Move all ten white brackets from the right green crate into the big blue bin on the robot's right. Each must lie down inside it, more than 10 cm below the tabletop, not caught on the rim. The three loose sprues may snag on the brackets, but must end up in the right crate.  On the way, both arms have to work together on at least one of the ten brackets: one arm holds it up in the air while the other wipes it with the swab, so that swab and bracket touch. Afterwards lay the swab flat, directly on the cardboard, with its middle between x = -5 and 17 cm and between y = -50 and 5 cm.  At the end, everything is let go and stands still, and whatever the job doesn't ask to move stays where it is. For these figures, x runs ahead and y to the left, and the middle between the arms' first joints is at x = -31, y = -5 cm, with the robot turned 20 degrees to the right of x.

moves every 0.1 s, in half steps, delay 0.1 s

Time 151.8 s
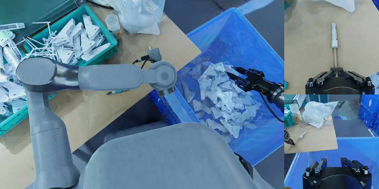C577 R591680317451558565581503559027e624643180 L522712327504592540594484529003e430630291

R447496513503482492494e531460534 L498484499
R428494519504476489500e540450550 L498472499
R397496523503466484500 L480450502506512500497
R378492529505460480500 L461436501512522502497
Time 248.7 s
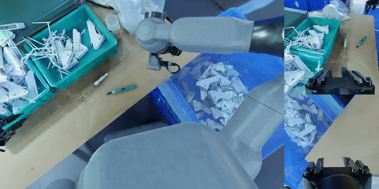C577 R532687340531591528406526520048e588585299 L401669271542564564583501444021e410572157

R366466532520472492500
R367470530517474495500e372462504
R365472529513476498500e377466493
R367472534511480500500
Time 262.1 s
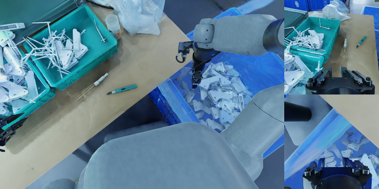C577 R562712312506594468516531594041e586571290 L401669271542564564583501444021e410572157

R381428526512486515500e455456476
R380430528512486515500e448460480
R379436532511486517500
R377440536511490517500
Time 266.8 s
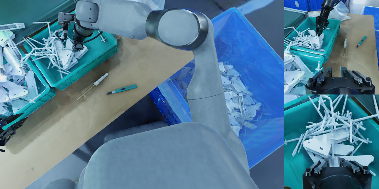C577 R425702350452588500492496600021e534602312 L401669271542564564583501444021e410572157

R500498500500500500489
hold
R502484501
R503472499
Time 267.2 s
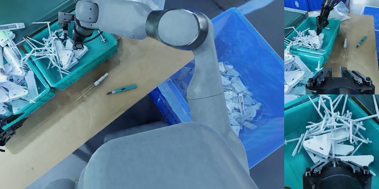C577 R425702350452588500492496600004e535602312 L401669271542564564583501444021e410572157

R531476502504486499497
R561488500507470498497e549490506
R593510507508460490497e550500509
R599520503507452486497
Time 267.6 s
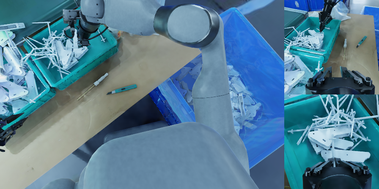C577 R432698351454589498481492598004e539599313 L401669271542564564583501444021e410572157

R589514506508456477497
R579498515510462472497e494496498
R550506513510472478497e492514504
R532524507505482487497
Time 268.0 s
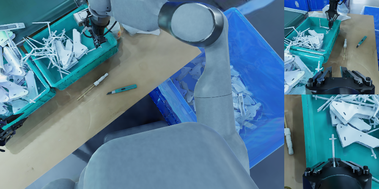C577 R452701352473596490446494584004e541598313 L401669271542564564583501444021e410572157

R519530500501490492497
R506524500
R504514501e509524510
R502506501e510520508
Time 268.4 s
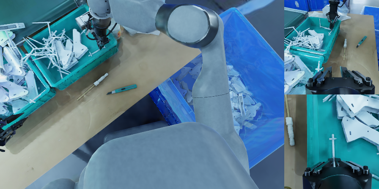C577 R455706352479597490441495580004e540601313 L401669271542564564583501444021e410572157

hold
hold
hold
hold
R502500501500500500540
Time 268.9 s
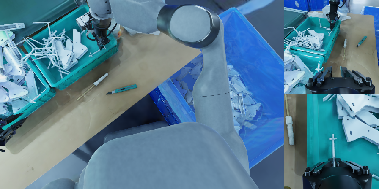C577 R455706352479597490441495580004e541603314 L401669271542564564583501444021e410572157

R502498501500500500540
R501486503500500500536
R503474503500500500517e516506503
R487472519516496497507e506498500
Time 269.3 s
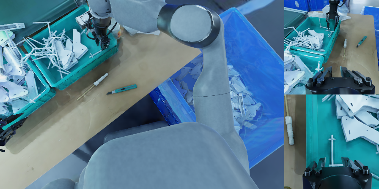C577 R455704353479597490441495580043e541602314 L401669271542564564583501444021e410572157

R466474537530494498500
R452484523540482495500
R452496522548472491500
R458506505545466486500e469496491
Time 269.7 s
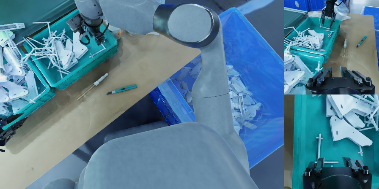C577 R448700361481597513434478572047e538600312 L401669271542564564583501444021e410572157

R466504499539464484500e476506496
R465504490534464487500
R467502491534464487500
R471500492535464485500
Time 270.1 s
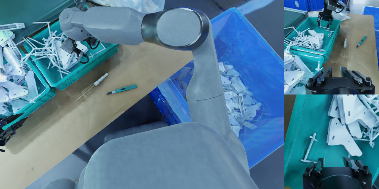C577 R441700362485591539416468543047e532599311 L401669271542564564583501444021e410572157

R470504488532464486500
R470506483532464486500
R471504486532466486500e500552513
R469506485530466487500
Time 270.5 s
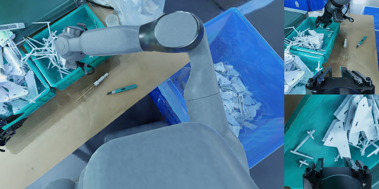C577 R435698363482579559405470511047e531606313 L401669271542564564583501444021e410572157

R473506486528468486500
R481504489525474488500e502538507
R482508485518478491500
R488506492511484493500
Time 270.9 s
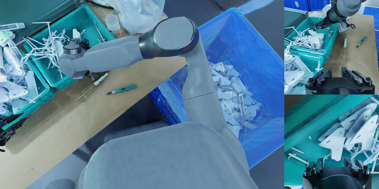C577 R430698362476568569403478487047e531614314 L401669271542564564583501444021e410572157

R493504495508490494500e505522504
R496504494505494498500e505520504
R498508493
R501500498
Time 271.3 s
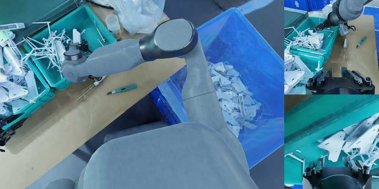C577 R428699361472564572404483478047e531617315 L401669271542564564583501444021e410572157

hold
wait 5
R497508508
R494514513498500499500
R490524522
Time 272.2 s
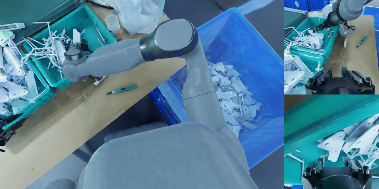C577 R428699362472564571404483477047e531618315 L401669271542564564583501444021e410572157

R488528530496500501500e502554505
R488530528e503552503
R493524527
R493518519
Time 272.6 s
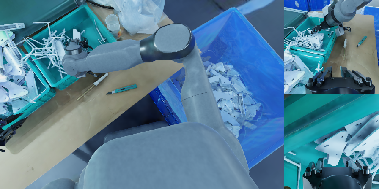C577 R426704367471565570404482477047e531626316 L401669271542564564583501444021e410572157

R493512514
R495508507
R500504500
R498500499
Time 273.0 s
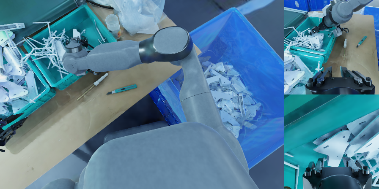C577 R425707369471565570404482478047e531630315 L401669271542564564583501444021e410572157

R498500499
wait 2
R500502500500500500465
R500500500500500500465
R501500498500500500476
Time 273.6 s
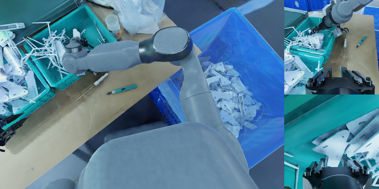C577 R425706369471565570404482478035e531630315 L401669271542564564583501444021e410572157

R503500499500500500480e508520501
R505488498500496500480e520518505
R508480494496494499480
R510458495496496499490
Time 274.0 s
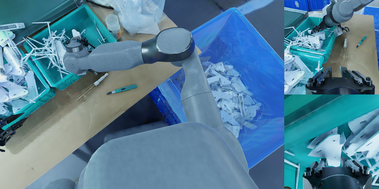C577 R425706369471565570404483476034e533632316 L401669271542564564583501444021e410572157

R510440497498496499490
R508432496498496499490e525484507
R510430495496498499490e522486503
R507438492
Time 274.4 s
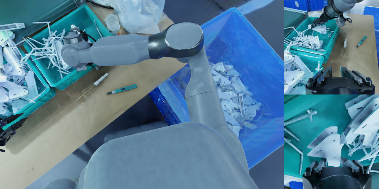C577 R428695369470567568405484474034e538628317 L401669271542564564583501444021e410572157

R508442496499498497490
R506460496
R502470501
R503488499
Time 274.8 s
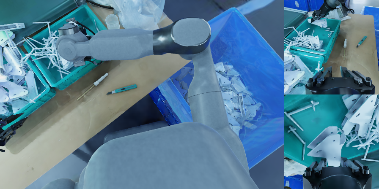C577 R430684368470569566405485473034e540623317 L401669271542564564583501444021e410572157

R500494500
hold
hold
R512492496499500496490
R522486493499502491490
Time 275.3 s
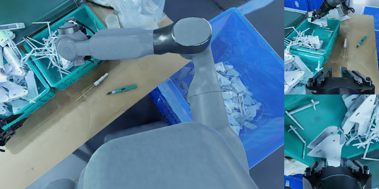C577 R430683368471569566405486473034e541622317 L401669271542564564583501444021e410572157

R545470486501504484490
R562460479503504478490
R588448473504508472490
R608444470503512467490e520414486
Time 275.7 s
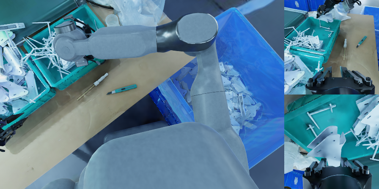C577 R442677364484572567403500478034e542614316 L401669271542564564583501444021e410572157

R617442469504520472490e519376471
R630444473505528474490
R638452476503534480490
R640458481503540486490e507362424
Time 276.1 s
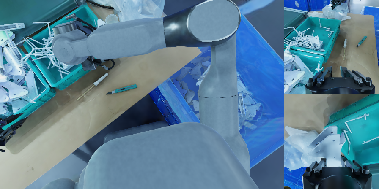C577 R467667357511573567402519495034e545591310 L401669271542564564583501444021e410572157

R642466482503548492490e507386424
R643470484503554497490
R644482487503562503490
R646492487502568511490e533448454
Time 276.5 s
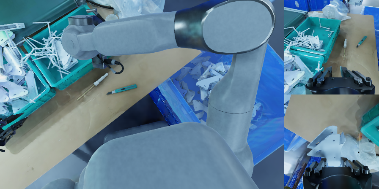C577 R497662353537573557408522532034e549570297 L401669271542564564583501444021e410572157

R648498490505570517490
R647504492506572519490
R644524482504568518490e574490483
R641530484507562517490e579494481
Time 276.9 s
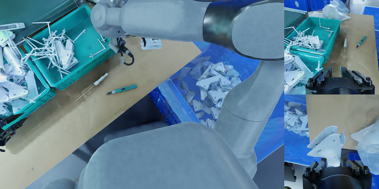C577 R527663350552578535434510575034e561565291 L401669271542564564583501444021e410572157

R638542480506554515490
R633552476504548514490
R627568470502538511490
R622574471504532508490e486458455
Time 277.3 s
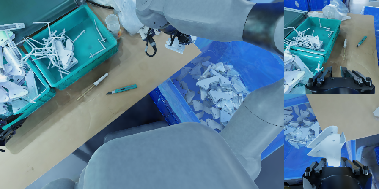C577 R552671347553583519464502593034e577566289 L401669271542564564583501444021e410572157

R623578469506526502490e478470471
R621584470504518499490
R609596462503510499490
R599606458503506499490e500522525
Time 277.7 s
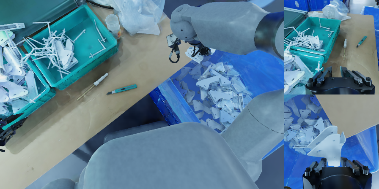C577 R578690341552585514482495598034e577562284 L401669271542564564583501444021e410572157

R596608455499502496490e493530538
R595608459500498494490
R593612458502498494490
R592614456500498494490e507568558
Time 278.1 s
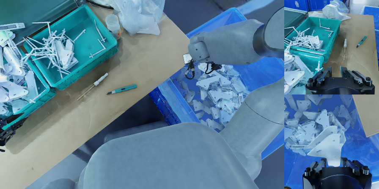C577 R597712335553583517481492598034e580570292 L401669271542564564583501444021e410572157

R592612456500498494490e512578557
R592612460501498496490
R594610461501498496490
R593608463502498494490e533606539
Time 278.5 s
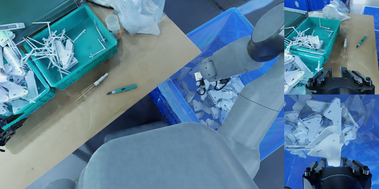C577 R613733329555581520479491597034e584584301 L401669271542564564583501444021e410572157

R588602467502498494490e520604534
R583598469502498494490
R563590477
R541584485501498496490
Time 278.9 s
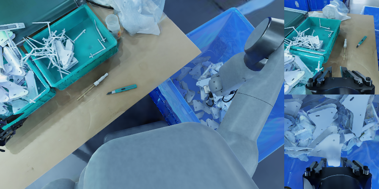C577 R632757322557579522476490597034e591608308 L401669271542564564583501444021e410572157

R522570499e490576518
R514560496e477564517
R502540505
R503526503
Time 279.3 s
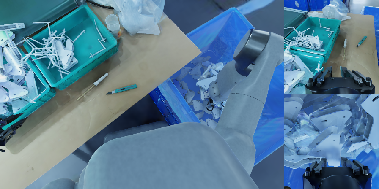C577 R636771320558578523475489596034e590622311 L401669271542564564583501444021e410572157

R501514503
R501504503e487506506
Re487502506
hold
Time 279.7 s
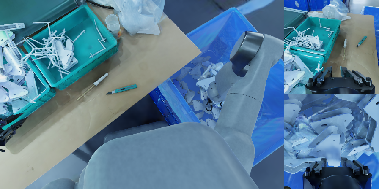C577 R636773321557578524475489596034e589625312 L401669271542564564583501444021e410572157

hold
hold
hold
R500500500500500500516
R500500500500500500516
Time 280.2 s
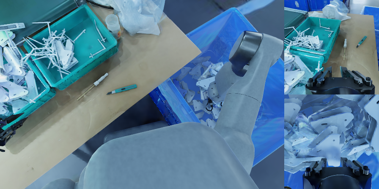C577 R636773321558578524475489596034e588625312 L401669271542564564583501444021e410572157

R498498499500500500512
Re480500508
R492488497e475490510
R487478495
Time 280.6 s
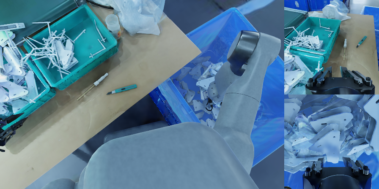C577 R636773321558578524476489596047e587624312 L401669271542564564583501444021e410572157

R474454489
R462436487497500501500
R432420493490496511500
R416408498485492518500e450372487
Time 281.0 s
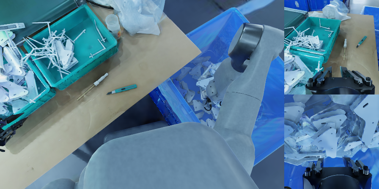C577 R629763319556580522475490596047e583613312 L401669271542564564583501444021e410572157

R406398510483490519500e449360471
R403396506480490521500
R400394514482490521500
R403396511480490521500e508382422
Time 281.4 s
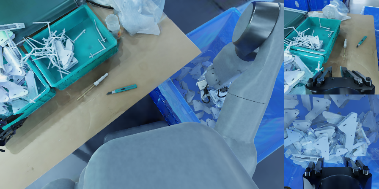C577 R610742321542590514469500595047e575587305 L401669271542564564583501444021e410572157

R399400516482488521500e530400415
R392402519485486524500
R388408523488482523500
R389412527491478520500e539458437
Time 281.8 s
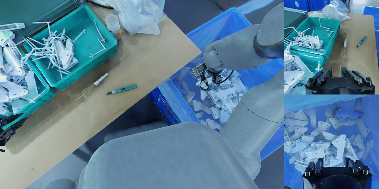C577 R591724322528596504461508592047e576568291 L401669271542564564583501444021e410572157

R383418531493474521500e555476445
R374424534496472524500
R375430537501468522500
R376434535502466520500e518496485
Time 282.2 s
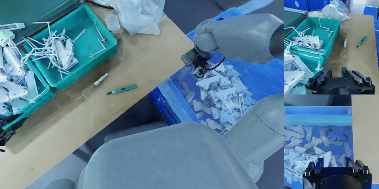C577 R564706328510599501441505581047e582561281 L401669271542564564583501444021e410572157

R374442534504464520500e521506495
R368446539507462522500
R368452539510460520500
R365458540512458521500e499516521
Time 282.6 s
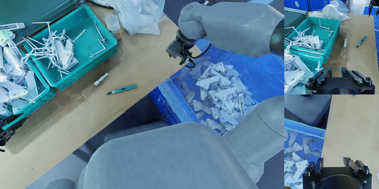C577 R541695334497600504424495565047e583560279 L401669271542564564583501444021e410572157

R366462538514456522500e502524530
R364464537514456522500
R366464538514456522500
R365464540514456522500e484534545
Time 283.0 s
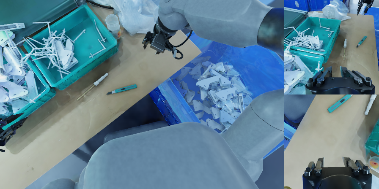C577 R513687342479597509409477536047e581564285 L401669271542564564583501444021e410572157

R365466540514458522500e489546551
R362466537512460525500
R363470535512460527500
R363472535509460529500
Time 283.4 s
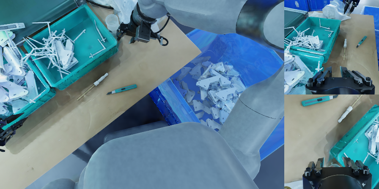C577 R484681349460591508408460502047e576571294 L401669271542564564583501444021e410572157

R363482529502464537500e479596573
R360490525496468543500e481622578
R392522505477486547500
R418542486463500551500
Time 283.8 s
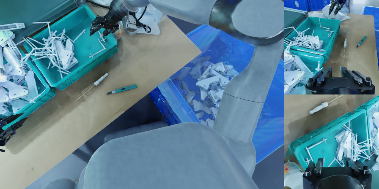C577 R452677354434574492428434478047e570592309 L401669271542564564583501444021e410572157

R441558480465504539500
R444560478474506527500e491610526
R443538480486502516500e483580517
R453532484491502507500
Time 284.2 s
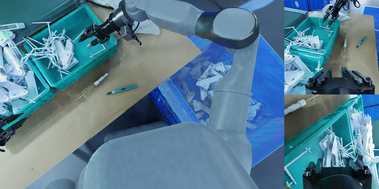C577 R439689349417552480448415495047e568613316 L401669271542564564583501444021e410572157

R463514496
R478512497
R490504503
R497500503
